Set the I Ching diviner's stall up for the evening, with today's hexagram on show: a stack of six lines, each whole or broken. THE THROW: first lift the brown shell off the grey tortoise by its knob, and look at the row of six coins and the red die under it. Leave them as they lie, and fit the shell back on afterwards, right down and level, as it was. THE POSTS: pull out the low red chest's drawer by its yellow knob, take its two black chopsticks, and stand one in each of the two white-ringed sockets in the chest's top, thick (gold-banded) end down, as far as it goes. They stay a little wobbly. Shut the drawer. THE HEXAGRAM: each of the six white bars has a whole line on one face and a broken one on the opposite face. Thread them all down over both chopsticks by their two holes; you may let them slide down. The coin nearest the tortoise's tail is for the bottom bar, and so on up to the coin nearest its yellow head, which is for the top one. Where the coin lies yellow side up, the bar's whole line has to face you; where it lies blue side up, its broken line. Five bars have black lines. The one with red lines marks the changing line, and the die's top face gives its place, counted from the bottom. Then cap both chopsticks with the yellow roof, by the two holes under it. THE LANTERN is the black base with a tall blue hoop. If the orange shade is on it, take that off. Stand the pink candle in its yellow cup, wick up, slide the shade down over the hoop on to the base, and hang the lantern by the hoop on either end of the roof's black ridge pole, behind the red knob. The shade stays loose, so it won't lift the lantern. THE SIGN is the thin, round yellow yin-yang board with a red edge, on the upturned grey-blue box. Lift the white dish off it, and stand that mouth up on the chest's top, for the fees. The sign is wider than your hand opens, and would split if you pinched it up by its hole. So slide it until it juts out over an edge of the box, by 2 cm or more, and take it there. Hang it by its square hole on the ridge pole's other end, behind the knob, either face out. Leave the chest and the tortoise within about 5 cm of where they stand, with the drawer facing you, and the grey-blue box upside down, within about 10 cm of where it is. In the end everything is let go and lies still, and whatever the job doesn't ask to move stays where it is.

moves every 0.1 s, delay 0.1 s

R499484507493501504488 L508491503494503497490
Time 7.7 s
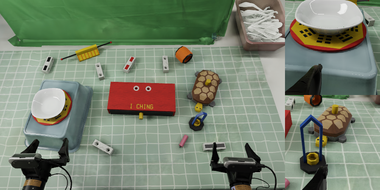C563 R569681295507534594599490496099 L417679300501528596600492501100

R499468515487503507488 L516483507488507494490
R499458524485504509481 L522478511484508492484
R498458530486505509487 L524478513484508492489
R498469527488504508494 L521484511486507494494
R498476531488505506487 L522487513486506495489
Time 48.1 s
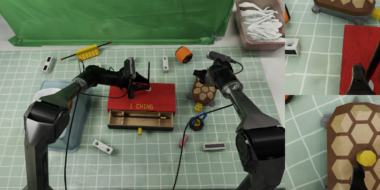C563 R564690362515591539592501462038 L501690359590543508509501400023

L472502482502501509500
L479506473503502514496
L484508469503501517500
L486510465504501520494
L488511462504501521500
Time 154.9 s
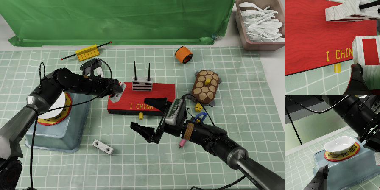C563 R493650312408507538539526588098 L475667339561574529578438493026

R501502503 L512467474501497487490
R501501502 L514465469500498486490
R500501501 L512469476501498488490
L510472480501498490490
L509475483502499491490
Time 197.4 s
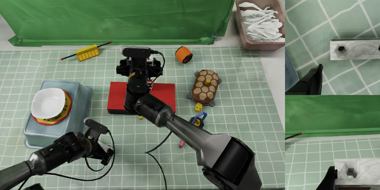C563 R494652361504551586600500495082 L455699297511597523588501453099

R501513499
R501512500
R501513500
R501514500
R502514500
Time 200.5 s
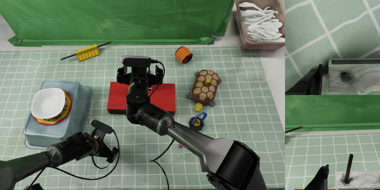C563 R494654356503550587600499497098 L457710300512597523589500454099

R502496488
R501497489
R501498492
R502499494
R502500495 L500500500500500500460
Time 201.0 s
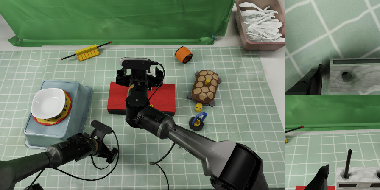C563 R494653354503550587600499497098 L457710300512596524589500454099

R502500496 L500500500500500500460
R502500496 L500500500500500500460
R501500496 L500500500500500500460
R501500497 L500500500500500500460
L500500500500500500460
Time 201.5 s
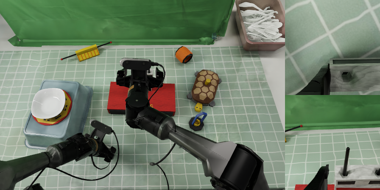C563 R494653353504551586600500496098 L457710300512596524589500454082

hold
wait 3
R495501496497492503492 L500487502501501499490
R490502492495485506492 L501474503502502499490
R483502489493479508488 L503466509506506497490
R481502490493477508491 L505463515510509495490
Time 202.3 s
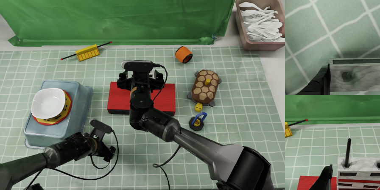C563 R493654350492555583600504506087 L457706301512596525588501452082

R481501489493476508487 L507466520515512494490
R482501489493476509491 L508468523518514493490
R482500489494476509488 L508467526521515493490
R481500489494477509491 L506467527522516494490
R481499488494477509487 L504466527523514495490
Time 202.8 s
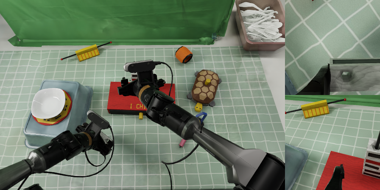C563 R487656344462562568592518535066 L459695309526587541578506438082

R482498489495477510491 L503464527524512495490
R483497489495477511490 L502461527525508494490
R484496490496478511493 L500459528525505492490
R484496490495478510500 L498457528525501489490
R485500490494478509500 L497456529524499488490
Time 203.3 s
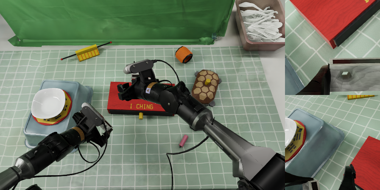C563 R480656338435561544573535558052 L459683320538568562572520434082

R485502490493478509500 L497456528524498487490
R485499491494478509500 L497457527524498487490
R490497495497486507500 L498468518517499491490
R490498495497486507500 L500471516518502495490
R490499496496486507500 L501473516518503498490
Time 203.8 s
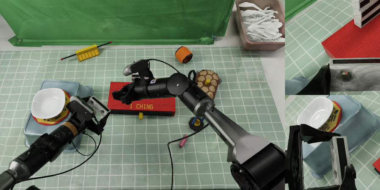C563 R475657333420557520552547571051 L458671329545545577577525441082

R491499499497488505500 L501477514516503499490
R489501498497490505500 L501485509510502500490
R488502499498492504500 L500492504505501500490
R489502501498493504500 L500496502
R490502503499496503500 L500496501
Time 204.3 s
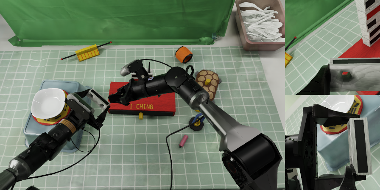C563 R471659330415553504538554575051 L458666332547535581575532442082

R491502504500498503500 L500496501
R491502505 L500496502
R490502505 L500496501
R490502505 L500497501
R491501505 L500498501
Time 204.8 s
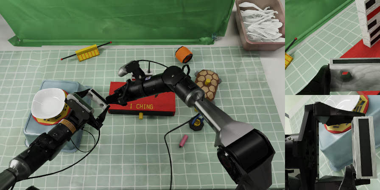C563 R469660330415552501535556575051 L458666332547534581575532443082

R493500506 L500498501
R495499507
R496498508
R497498508
R497498508
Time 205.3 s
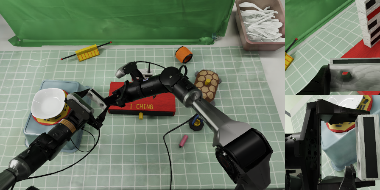C563 R468661330414552500534556575051 L458666333547534581575532443082

R498498506
R499499504
R499500502
hold
hold
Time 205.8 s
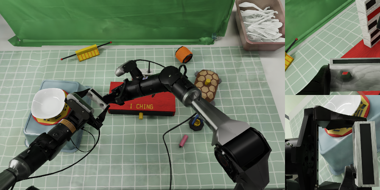C563 R467660331414551502535556575051 L458666333547534581575532443082

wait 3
R491504500500499500500
R484508500
R482509500
R484508500500499501500
R486507500
